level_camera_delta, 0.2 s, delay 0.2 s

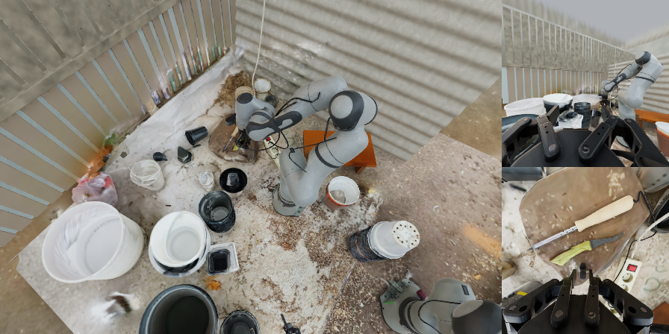R -24 1106 713, 0 100 0, 77 0 64, 31. L 47 798 -80, -39 -10 92, 92 -1 39, 88. Camera 1224, 0 89 46, 100 0 0

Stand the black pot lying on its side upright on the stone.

R499480500500500500539 L500500500
